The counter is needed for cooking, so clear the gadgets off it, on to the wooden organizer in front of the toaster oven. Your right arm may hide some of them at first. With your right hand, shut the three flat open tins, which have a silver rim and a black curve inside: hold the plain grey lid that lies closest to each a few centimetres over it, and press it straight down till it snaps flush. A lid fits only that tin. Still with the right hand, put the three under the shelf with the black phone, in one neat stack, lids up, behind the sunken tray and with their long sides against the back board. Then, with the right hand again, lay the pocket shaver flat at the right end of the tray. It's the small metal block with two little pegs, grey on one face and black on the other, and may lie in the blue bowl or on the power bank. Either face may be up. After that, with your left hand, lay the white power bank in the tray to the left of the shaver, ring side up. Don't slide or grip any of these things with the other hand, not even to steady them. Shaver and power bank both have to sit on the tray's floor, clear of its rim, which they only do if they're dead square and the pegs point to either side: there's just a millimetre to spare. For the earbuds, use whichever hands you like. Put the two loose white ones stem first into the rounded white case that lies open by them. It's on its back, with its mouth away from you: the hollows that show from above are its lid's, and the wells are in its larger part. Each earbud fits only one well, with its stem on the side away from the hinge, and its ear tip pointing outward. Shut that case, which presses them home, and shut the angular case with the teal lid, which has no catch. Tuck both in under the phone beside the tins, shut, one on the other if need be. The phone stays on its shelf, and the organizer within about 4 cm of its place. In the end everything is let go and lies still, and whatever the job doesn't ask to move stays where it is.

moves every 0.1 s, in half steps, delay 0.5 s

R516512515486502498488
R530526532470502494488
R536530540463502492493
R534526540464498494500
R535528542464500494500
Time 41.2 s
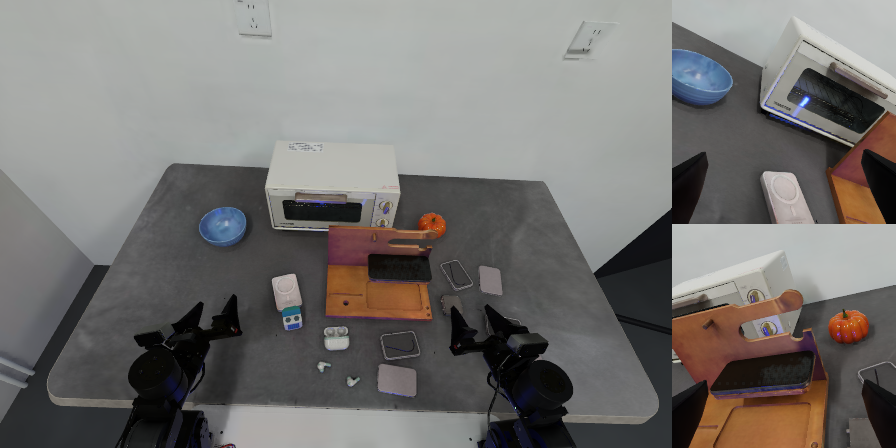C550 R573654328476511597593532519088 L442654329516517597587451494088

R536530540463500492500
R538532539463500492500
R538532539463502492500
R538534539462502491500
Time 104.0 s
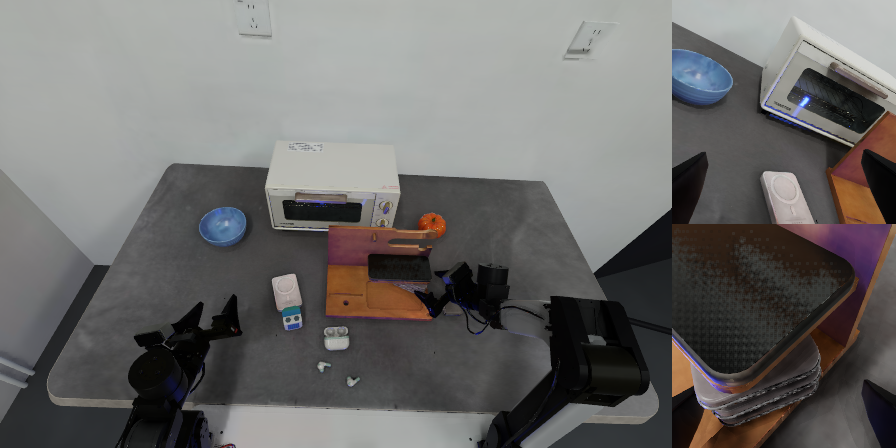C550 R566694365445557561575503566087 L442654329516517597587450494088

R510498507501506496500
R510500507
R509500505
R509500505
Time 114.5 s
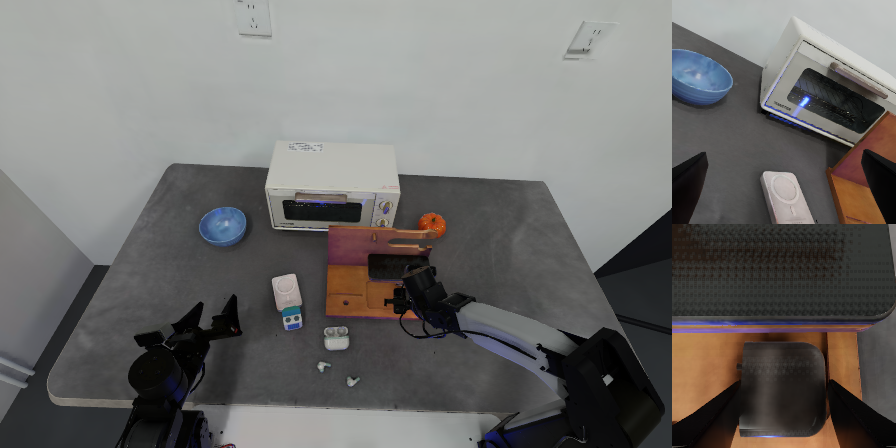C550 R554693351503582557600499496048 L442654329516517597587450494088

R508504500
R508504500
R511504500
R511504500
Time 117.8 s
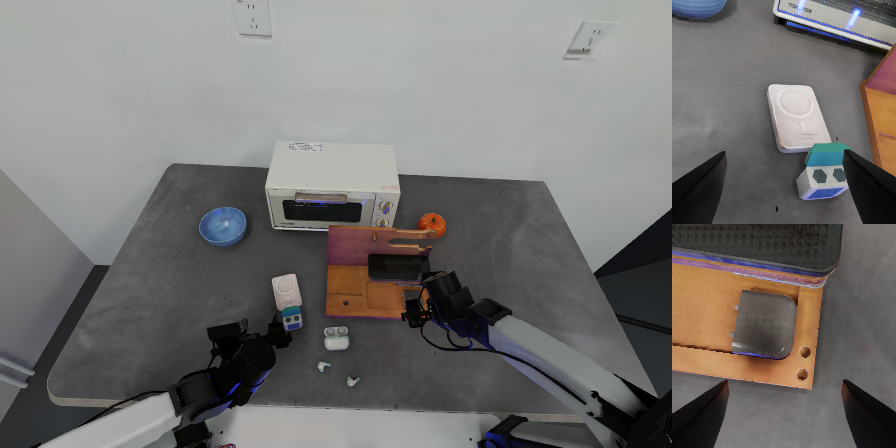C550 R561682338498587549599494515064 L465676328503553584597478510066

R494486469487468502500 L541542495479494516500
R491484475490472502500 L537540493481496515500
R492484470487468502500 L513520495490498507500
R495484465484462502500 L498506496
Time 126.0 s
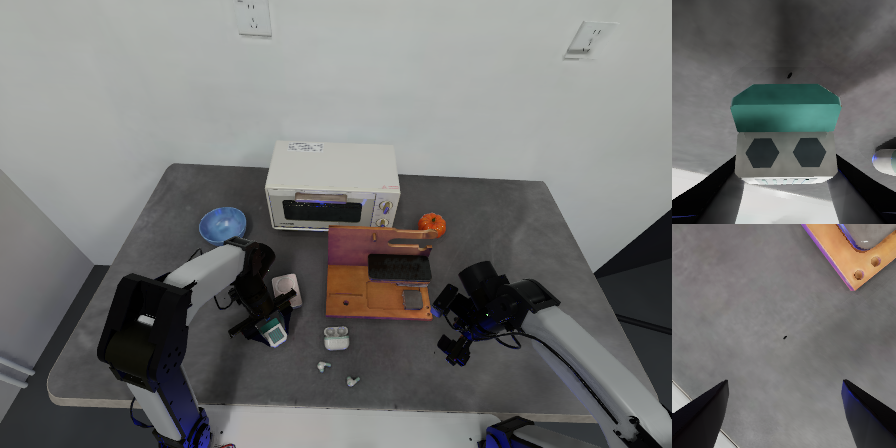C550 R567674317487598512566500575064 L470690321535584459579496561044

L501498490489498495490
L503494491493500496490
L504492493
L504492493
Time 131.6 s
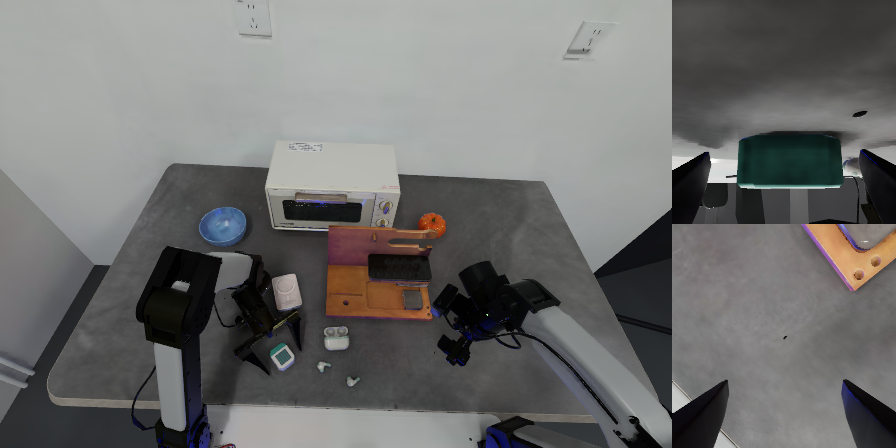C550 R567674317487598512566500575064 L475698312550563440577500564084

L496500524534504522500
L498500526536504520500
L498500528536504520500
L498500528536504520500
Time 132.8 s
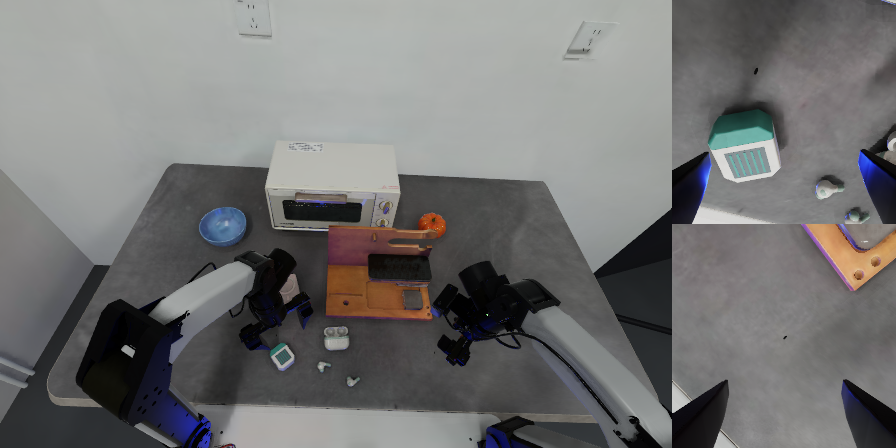C550 R567674317487598512566500575064 L475690323517598490585490552084

L498494534540504519500
L498494534540504519500
L499492535540504519500
L499490535540506519500
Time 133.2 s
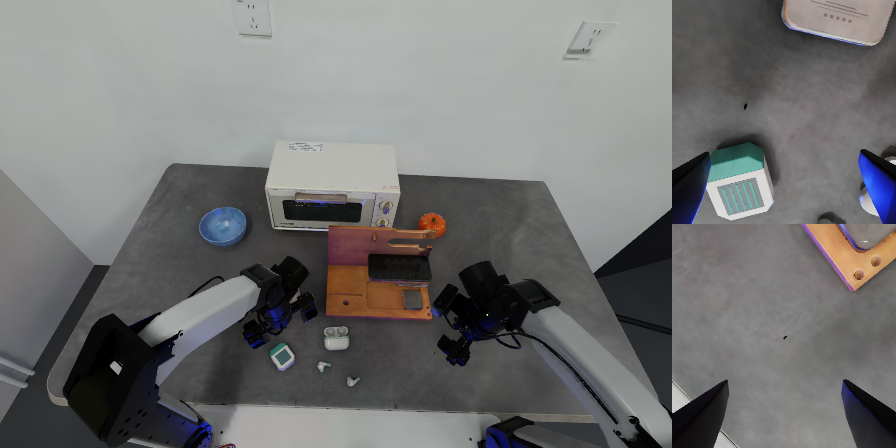C550 R567674317487598512566500575064 L475689328505599512588490546084

L499490535540506519500
L499490535542506520500
L499488535542506520500
L501488534542506520500
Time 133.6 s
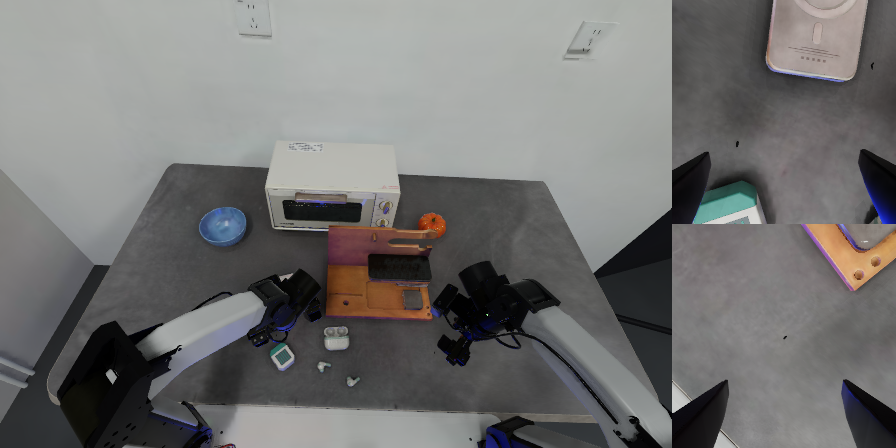C550 R567674317487598512566500575064 L475689333494594534591491540084

L501488531539504517500
L501488528534504516500
L501488525529504513500
L501488523527504512500
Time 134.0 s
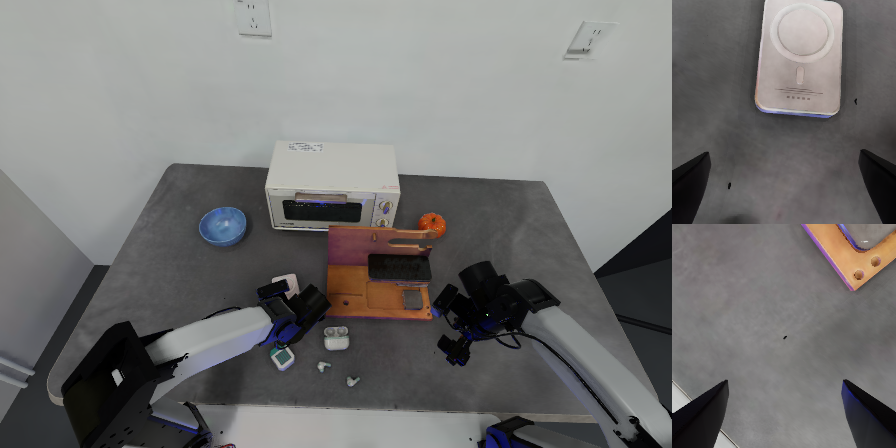C550 R567674317487598512566500575064 L474689338485582556594494535084

L502488521527504512500
L502488518521504509500
L503490514516504507500
L502492510511502505500
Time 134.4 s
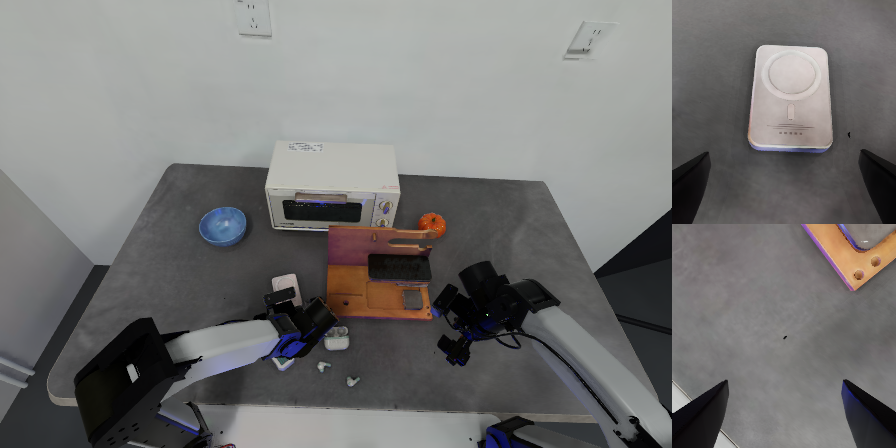C550 R567674317487598512566500575064 L474688342479567571595497531084

L500494506507502504500
L500494506
L500494503
L500494503
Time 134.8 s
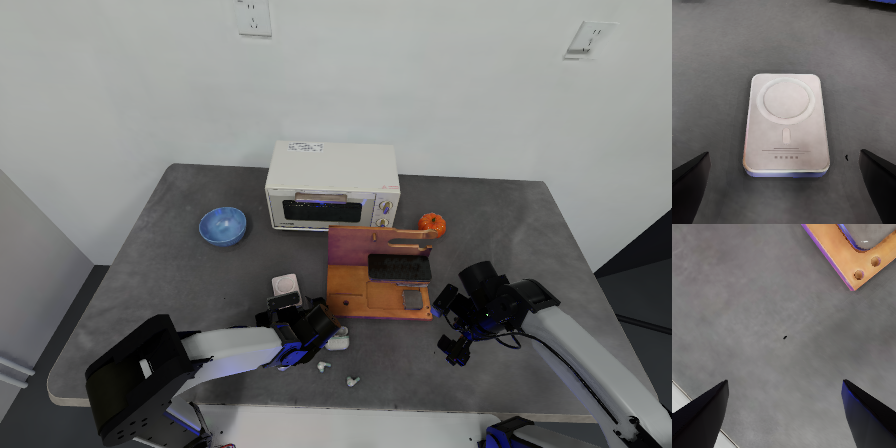C550 R567674317487598512566500575064 L475687345477557579596499529084

L500494503
L500496503
hold
hold
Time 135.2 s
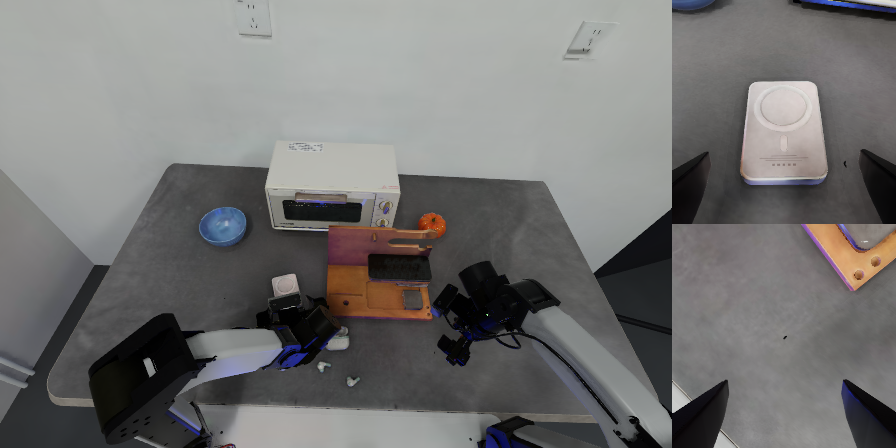C550 R567674317487598512566500575064 L475687345477555580596500528084

hold
hold
L496518507
L493532513
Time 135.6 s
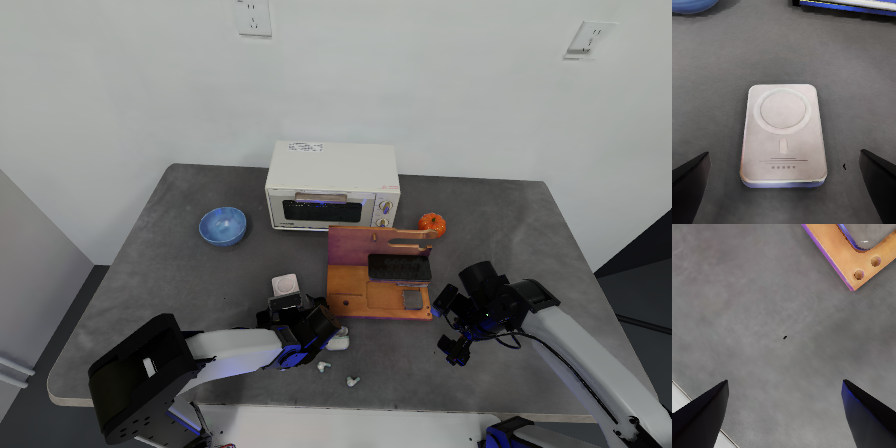C550 R567674317487598512566500575064 L475686345477554581596500528084

L495536514
L502528513
L503524511
L503516506
L503514503
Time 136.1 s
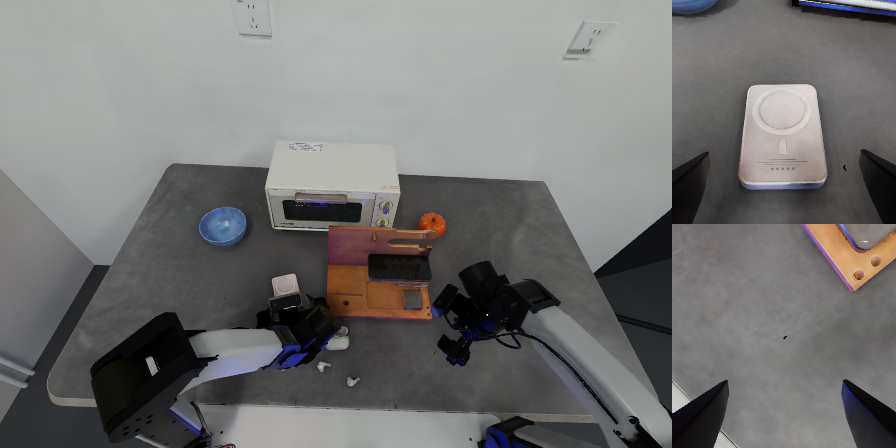C550 R567674317487598512566500575064 L474689346476553581596501528084

L503516503
L503520503
L503520503
L503520503
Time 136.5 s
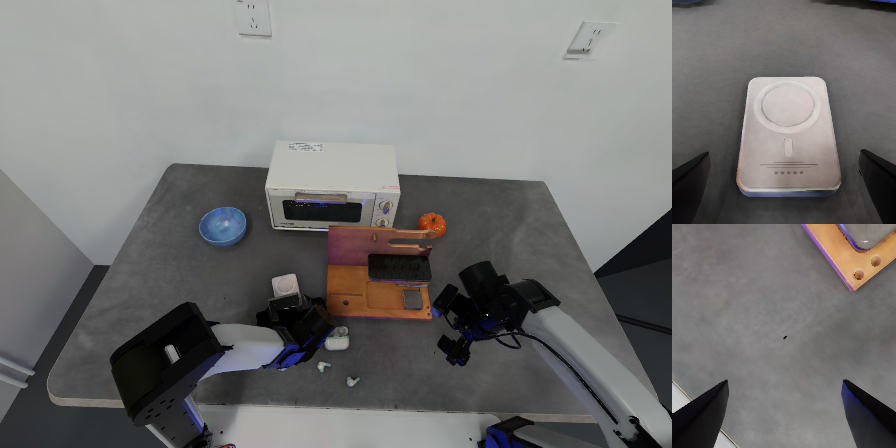C550 R567674317487598512566500575064 L473693349476553581596500529084

L501514501
L503508500
L503504500
L503504500
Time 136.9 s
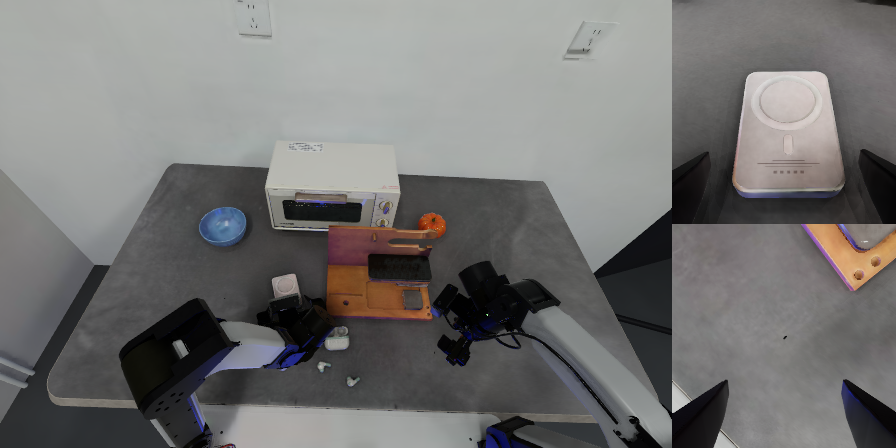C550 R567674317487598512566500575064 L473696349476553581596500528084

L503504500
L504504498
L503504500
hold
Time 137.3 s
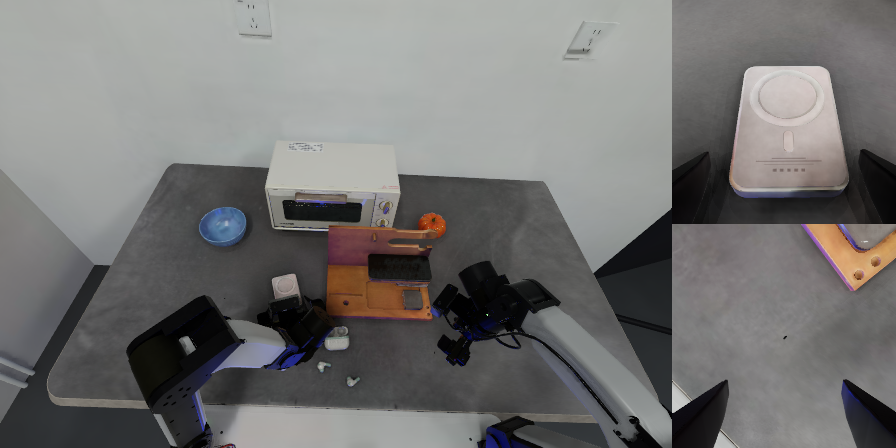C550 R567674317487598512566500575064 L473697350476553581596500528084

hold
hold
hold
L500500500501500499460
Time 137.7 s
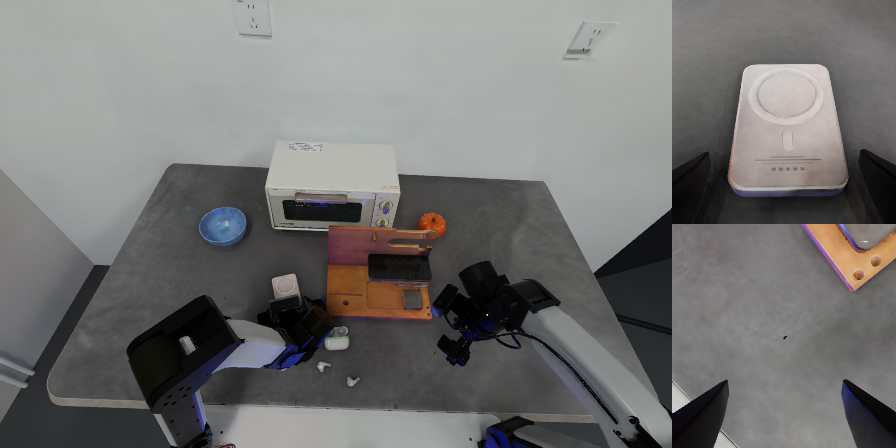C550 R567674317487598512566500575064 L473697349476554581596500528084

L500500500501500499460
L500500500500500500460
L499500499501500501460
L499500499500500500460
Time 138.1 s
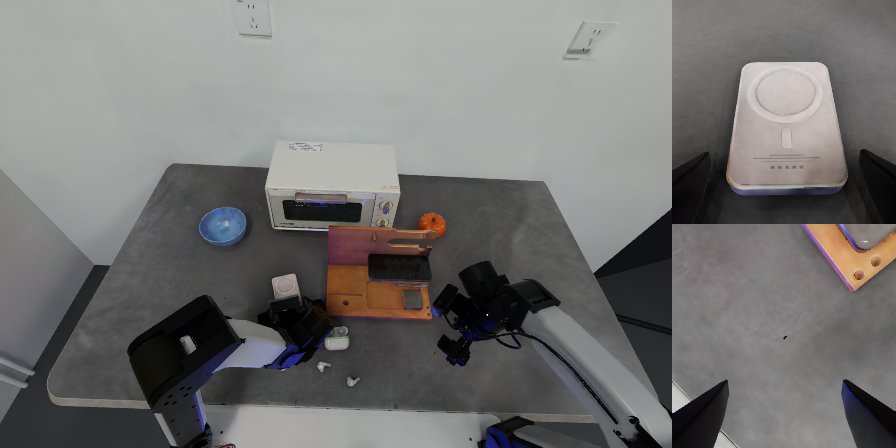C550 R567674317487598512566500575064 L473697349477554581596500528084

L499500499500500500460
L503466500499506501490
L508432500499512501490
L517436505501524501490
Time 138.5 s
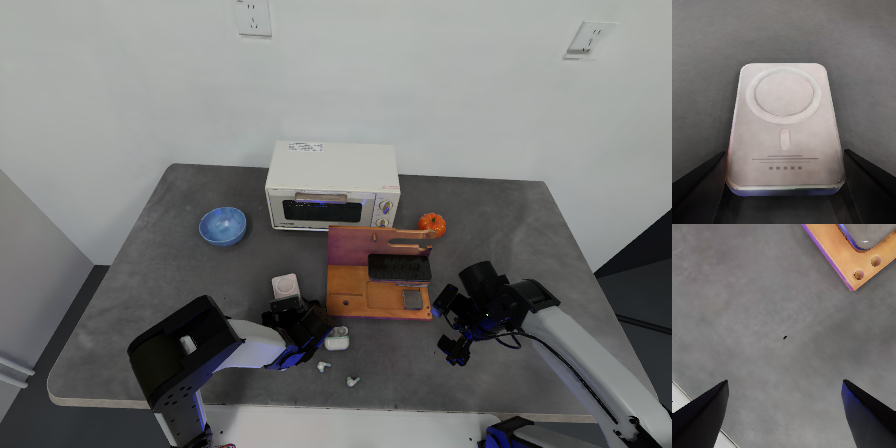C550 R567674317487598512566500575064 L473697350477553581596499528066

L524464506502536504490
L531488508502544504490
L537488510503544503490
L540486513503544500490
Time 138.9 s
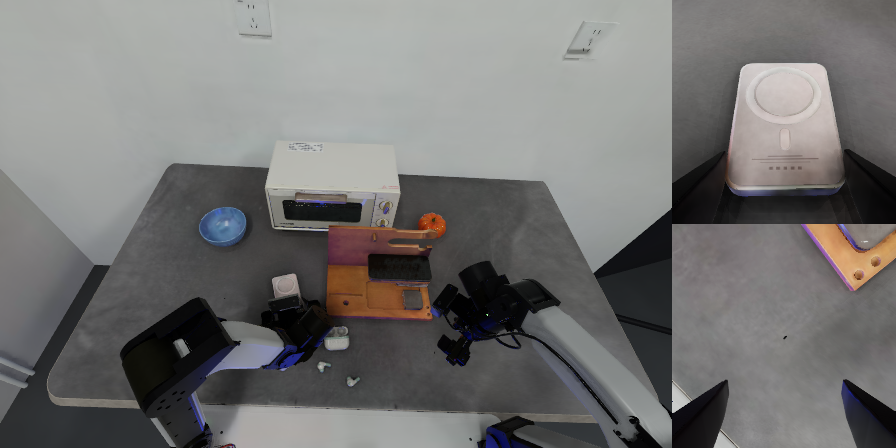C550 R567674317487598512566500575064 L474692349480555581597499524066

L538486512504546498490
L540486510504546498490
L540486510504546498490
L543484510504546498490
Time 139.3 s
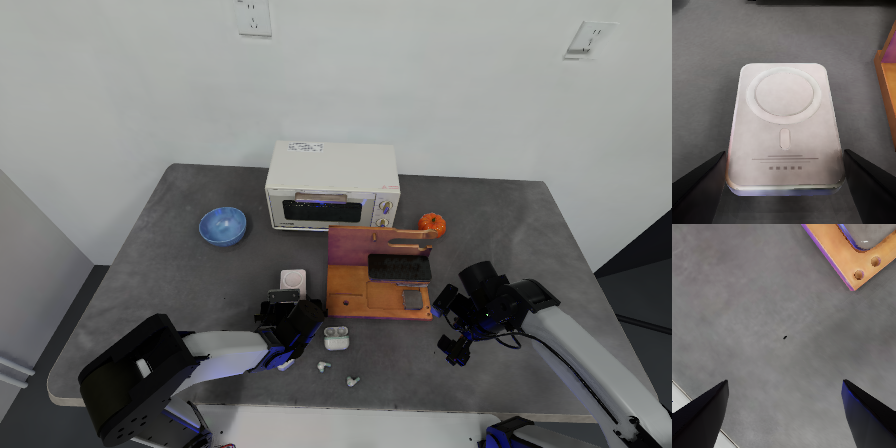C550 R567674317487598512566500575064 L478689350499556583600502500066

L541486509504546498490
L541484509504546498490
L541484509506546497490
L543482510506548497490
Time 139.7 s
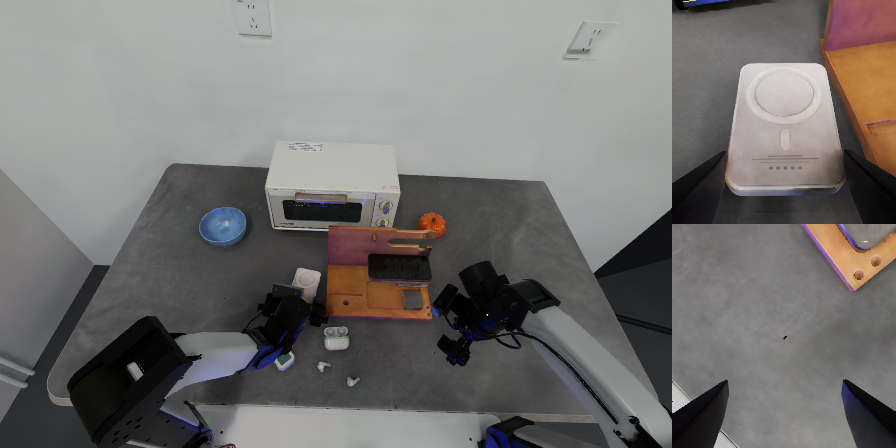C550 R567674317487598512566500575064 L484690351521558579596502473066

L544482509506548497490
L543482507506548497490
L541486506504548498490
L541486503504548498490
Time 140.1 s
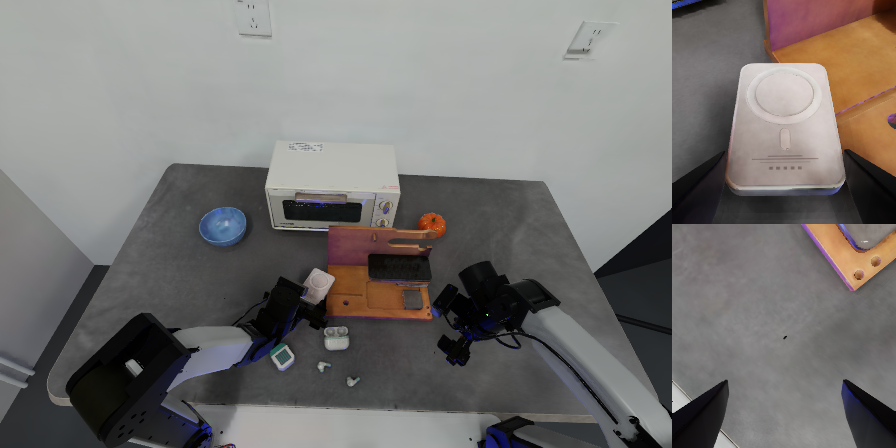C550 R567674317487598512566500575064 L489690351541559569586502448066

L540486502504548498490
L540488502503550497490
L538488500503550497490
L540488499503550497490
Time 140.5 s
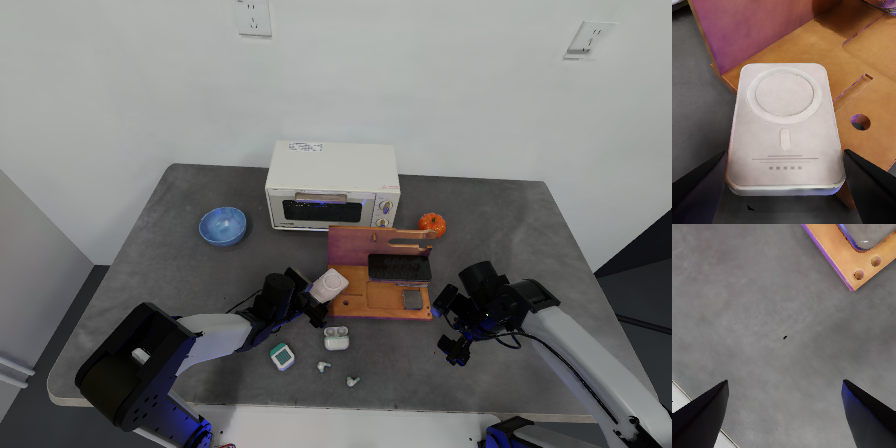C550 R567674317487598512566500575064 L495690352558560555568501427066

L538488498503548497490
L525490497503532497490
L521490495501530496490
L524490498501532496490
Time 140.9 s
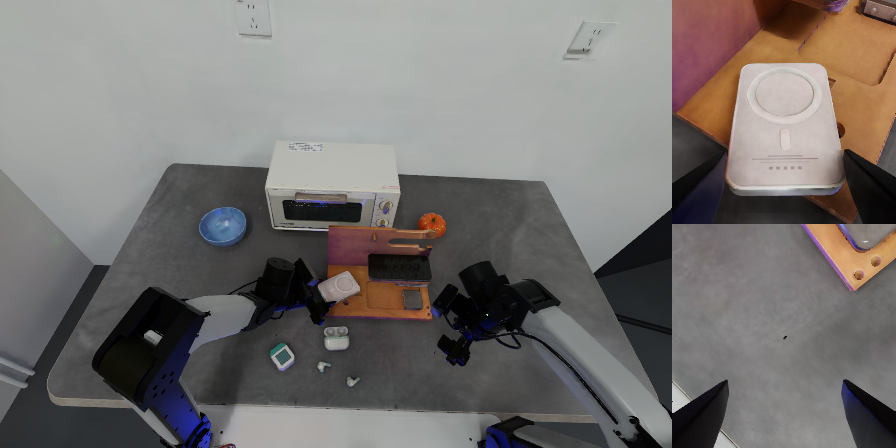C550 R567674317487598512566500575064 L501690354571561537546501411066

L527488498501534496490
L524490495501530496490
L522490494500530494490
L522490494500530494490
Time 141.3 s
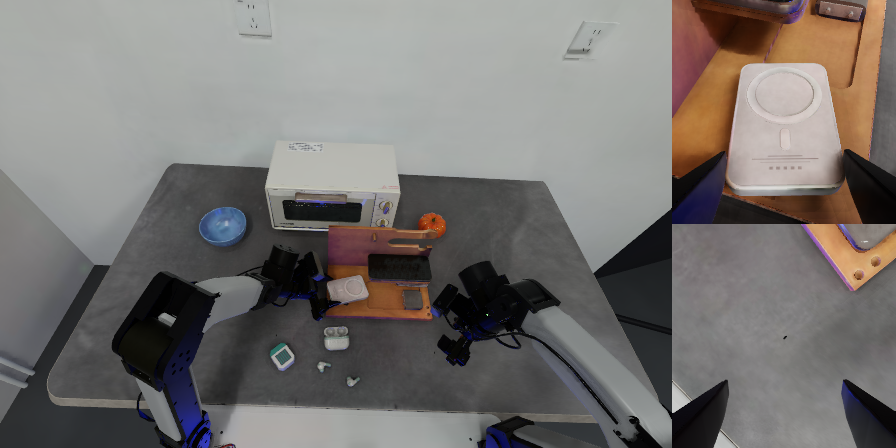C550 R567674317487598512566500575064 L505690354576562521526501403066

L520488494500526494490
L514488494500516494490
L510488493498510493490
L510488496498506493490
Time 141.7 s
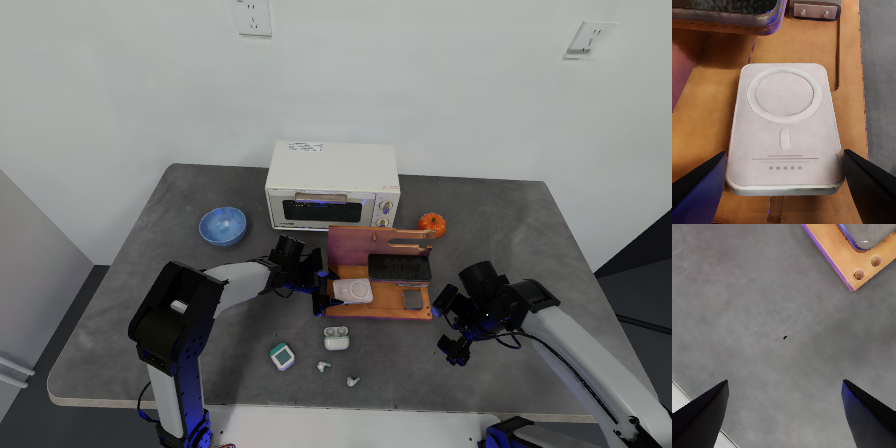C550 R567674317487598512566500575064 L508690354578562508509501400066

L510486496498506493490
L508486497501504493490
L507490498500504494490
L504494498
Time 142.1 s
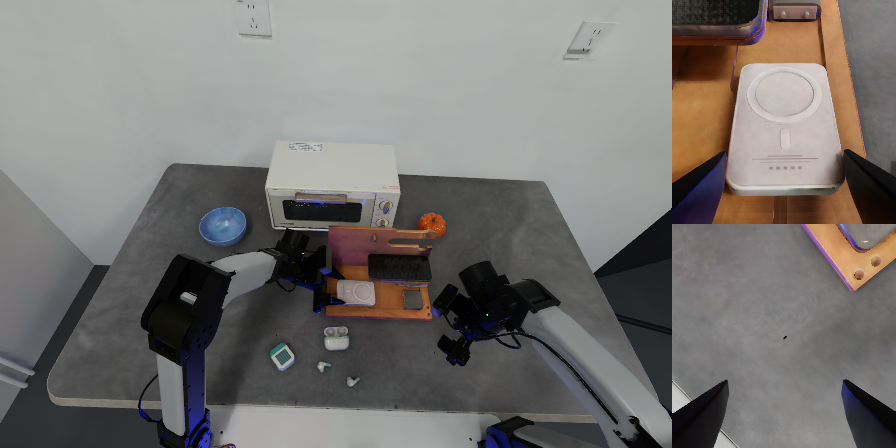C550 R567674317487598512566500575064 L510691354578563500500500400066

L503496500
hold
hold
hold
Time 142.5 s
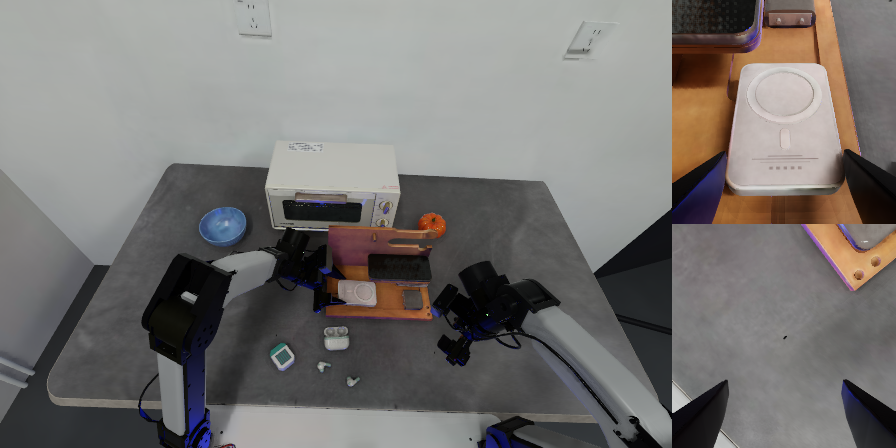C550 R567674317487598512566500575064 L511690354579561499498500400066

hold
L528504499
L557508499500500497490
L566514500
L558514506
L534510510500494500490
L526510508
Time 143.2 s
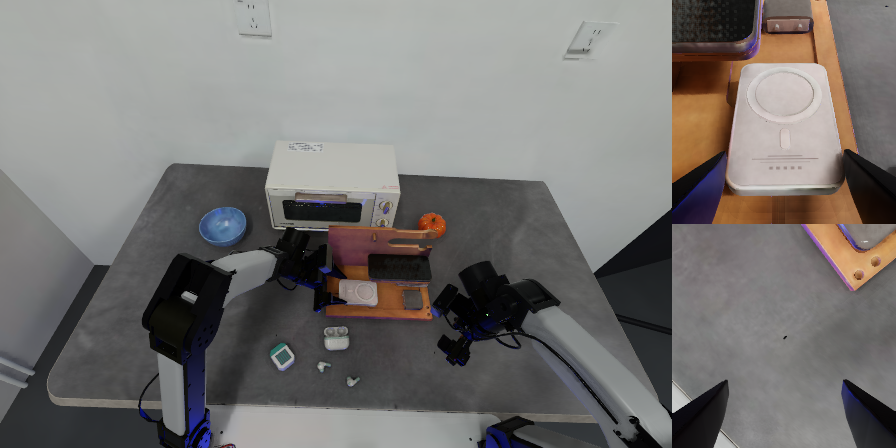C550 R567674317487598512566500575064 L512689354580560498497500400066

L523514508
L519512507
L514506505
L514506505
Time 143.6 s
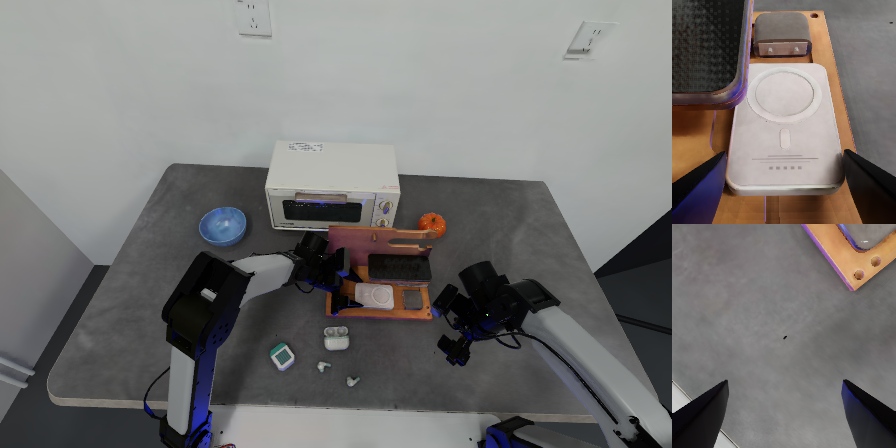C550 R567674317487598512566500575064 L523691353581559496496499400066

L517504505
L517506502
L510506504
L504508507501496501490
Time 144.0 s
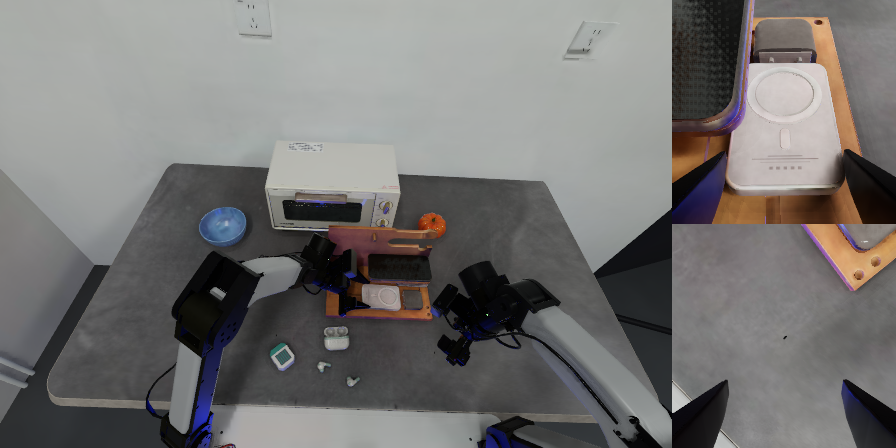C550 R567674317487598512566500575064 L527693353582558496496499400066

L504510507503496497490
L504512507503496494490
L502514507503496491490
L499512504501496496490
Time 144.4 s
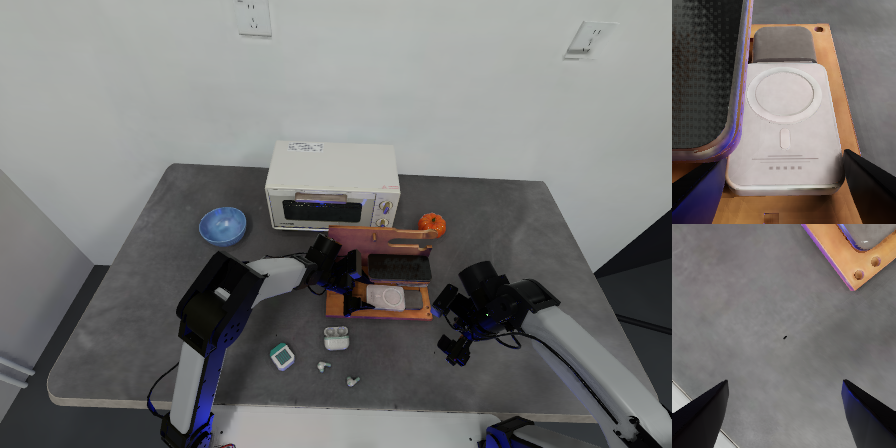C550 R567674317487598512566500575064 L529693352582558496496498400066

L499510504
L500510503
L500510503
L499510504
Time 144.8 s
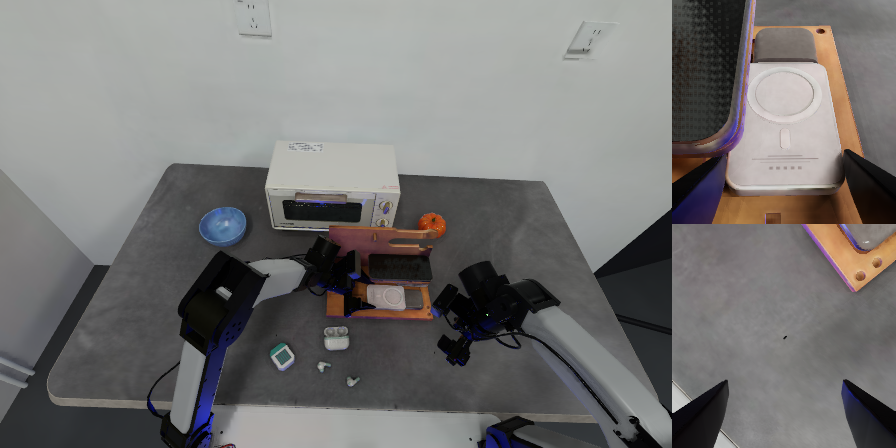C550 R567674317487598512566500575064 L530694353584554497497499400066

L499510504
L500510503
L500508503
L497508503
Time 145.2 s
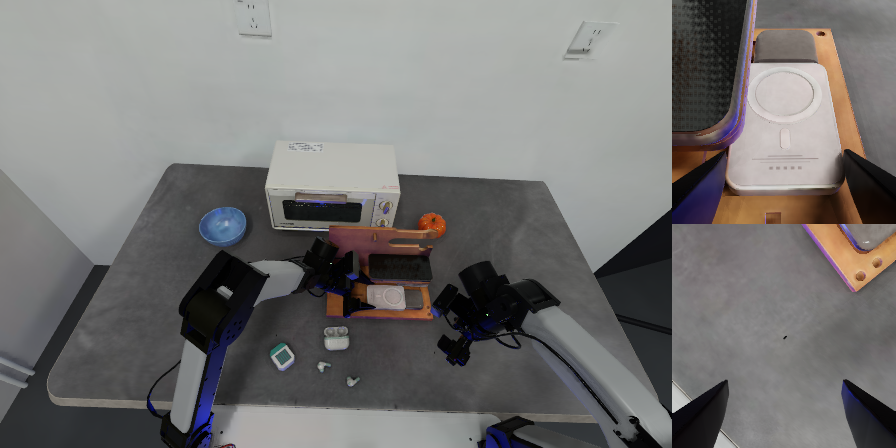C550 R567674317487598512566500575064 L530694353585553497497498400066

L499508501
L499508501
L499506501
L499506501
L499506501
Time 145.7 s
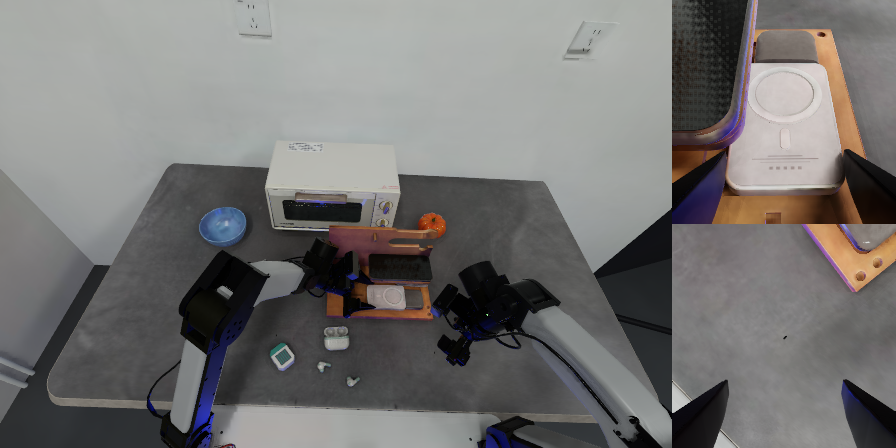C550 R567674317487598512566500575064 L530694353585552497497498400066

L499508501
L499506501
L499506501
L496502502
L496496502503498506490
L496492502502500507490
L494490500500500508490
L493490504499500510490
L493492507499500510490
L493500507
L497500500
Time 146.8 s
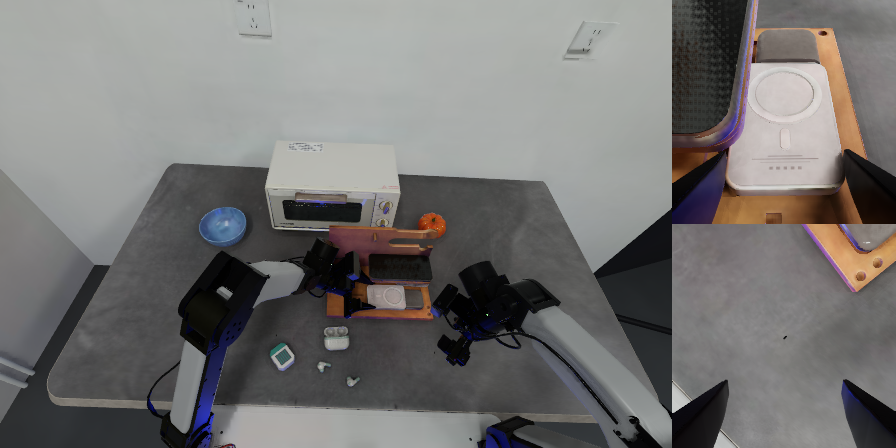C550 R567674317487598512566500575064 L530694353584554498498500400066

L501500499
L504500498
L503502500497500497490
L501504499496500493490
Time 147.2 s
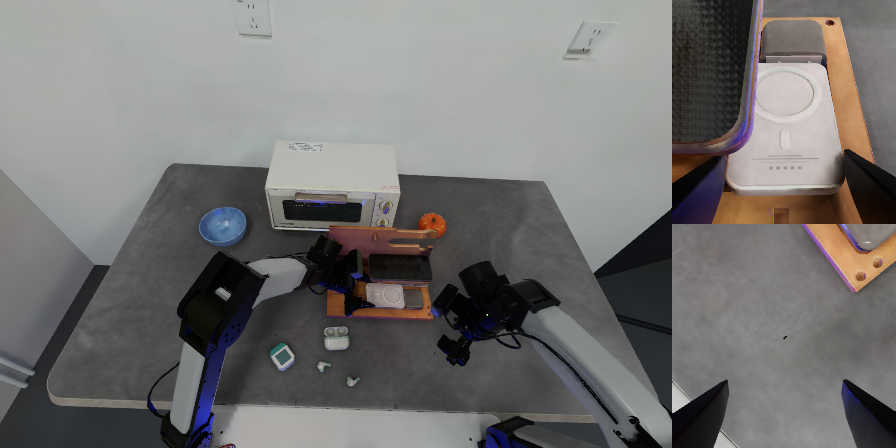C550 R567674317487598512566500575064 L529694354580560499499501400066

L500504500497500489490
L499506499497500489490
L497504497497500492490
L496502496
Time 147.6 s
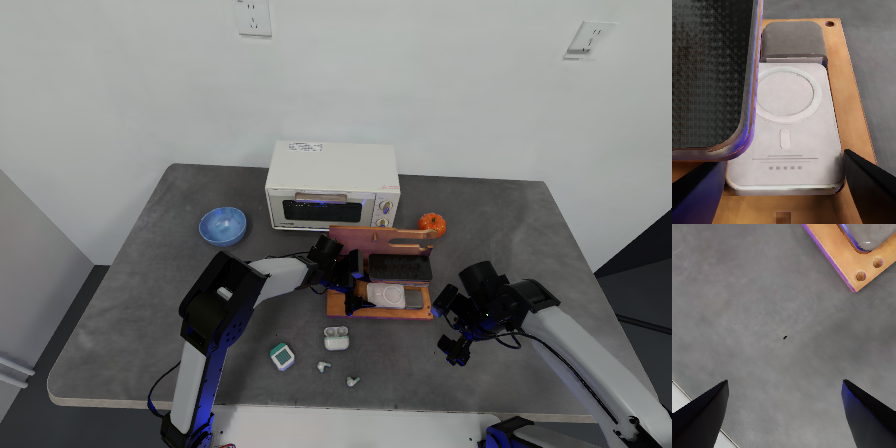C550 R567674317487598512566500575064 L530694354581559499498501400066

L497500497
L496502499
L496502499
L497502497
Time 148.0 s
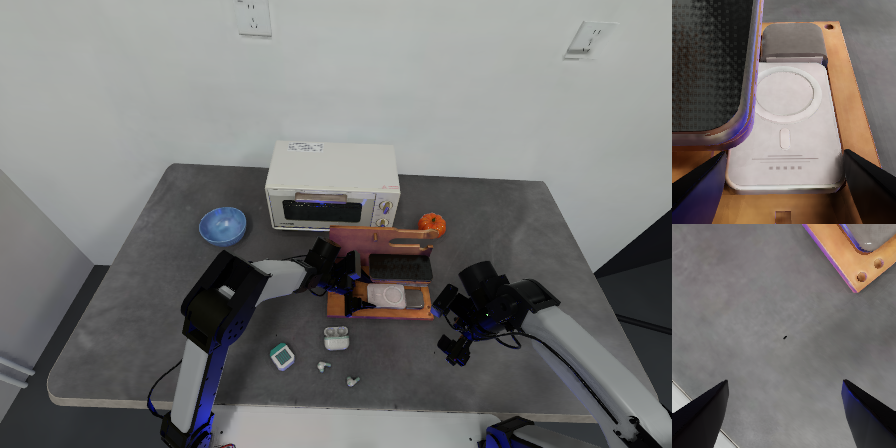C550 R567674317487598512566500575064 L530695354584554499498501400066

L497502497
L496500499
L497500497
L497502497
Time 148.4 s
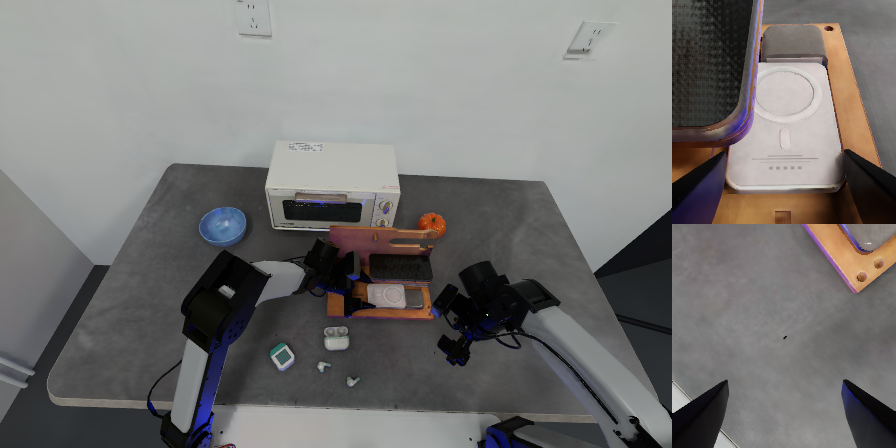C550 R567674317487598512566500575064 L530695354585553499498501400066

hold
hold
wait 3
L500500497
L501500493
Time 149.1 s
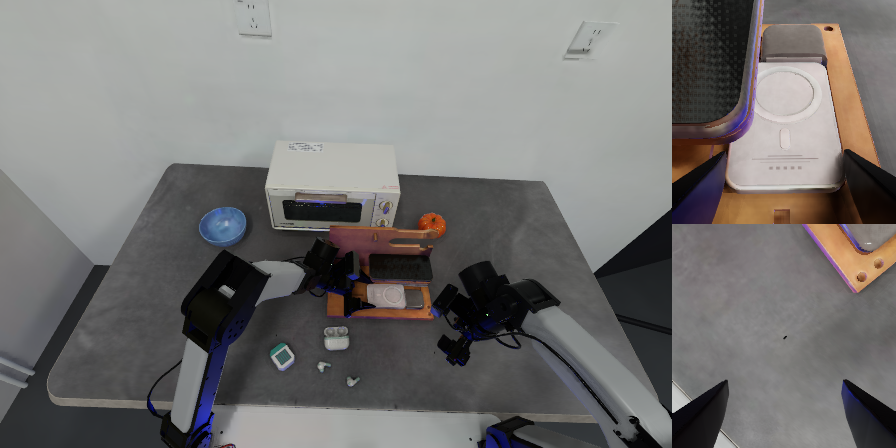C550 R567674317487598512566500575064 L530695354585553499499500400066

L500500494
L501500496
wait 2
R481506493500484497482 L500500497500500500514
R462512488501468496482 L500500497500500500513
R456514486501462496490 L482478499500500500511
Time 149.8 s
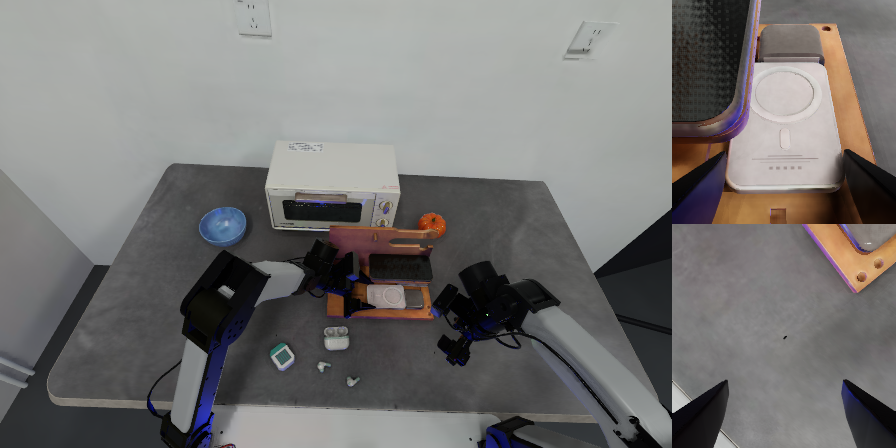C550 R567674317487598512566500575064 L530695354585553499498500400066

R462512488503464494500 L465448505
R472510492501472496500 L462440508
R472508492501474496500 L455444501501498499500
R470510491501472496500 L446452490499494501500
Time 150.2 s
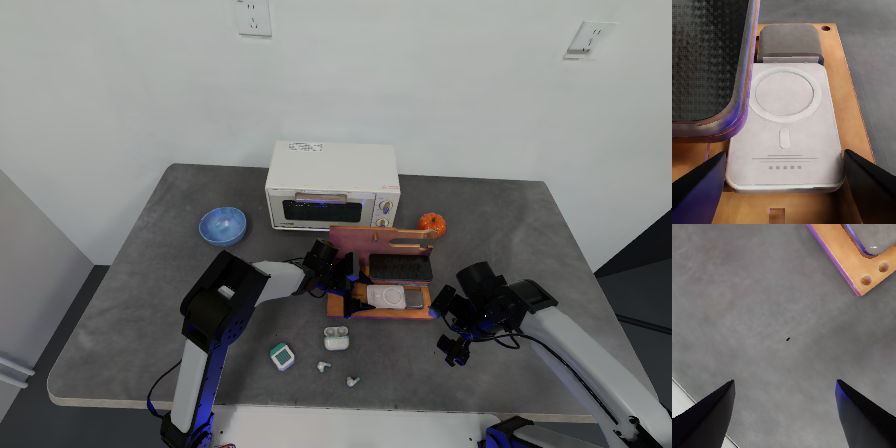C550 R563675316487599511560499580047 L529696353584554498498498400076

R470508491501472496500 L446452487500492500500
R470508494503472497500 L442462486499488501500
R469508492503472497500 L434474482496484504500
R469508492503472497500 L432478479494480506500
